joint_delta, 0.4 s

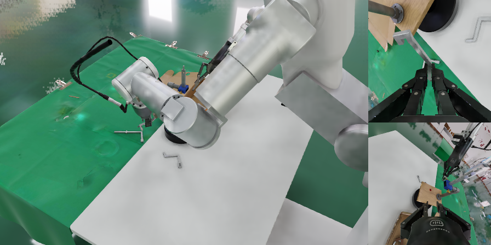R joints 38 62 -151 107 77 -24 3, 342 -77 191, 36 61 -71, 81 16 56, 31. L joints -49 -44 130 -82 -73 64 32, 433 153 162, 24 -42 -88, -61 64 -47, 7. Camera -159 901 1033, 37 -63 -68, -86 -50 0

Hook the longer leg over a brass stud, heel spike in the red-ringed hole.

R500500500500500500500499 L570451448451399497450493
